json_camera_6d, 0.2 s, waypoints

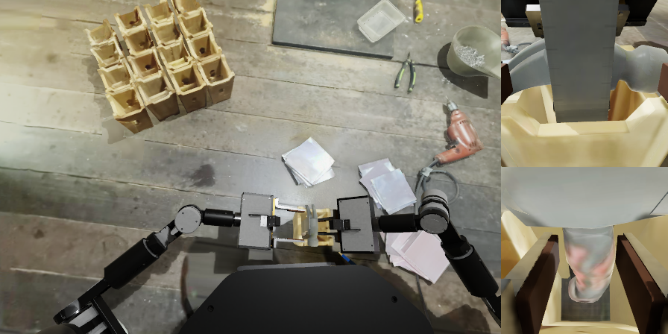R 182 172 803, -78 17 60, 1 -96 29, 28. L 133 159 763, 99 12 12, -8 95 -30, 73. Camera 945, 3 -29 -96
{"right": {"position": [0.182, 0.172, 0.803], "rotation": [-0.628, -0.230, -0.743, 0.012, -0.958, 0.287], "gripper": 0.028}, "left": {"position": [0.133, 0.159, 0.763], "rotation": [0.150, -0.284, -0.947, -0.076, 0.951, -0.298], "gripper": 0.073}}

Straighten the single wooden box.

{"right": {"position": [0.235, 0.161, 0.763], "rotation": [-0.630, -0.230, -0.741, 0.013, -0.958, 0.286], "gripper": 0.038}, "left": {"position": [0.133, 0.159, 0.763], "rotation": [0.153, -0.283, -0.947, -0.078, 0.952, -0.297], "gripper": 0.074}}
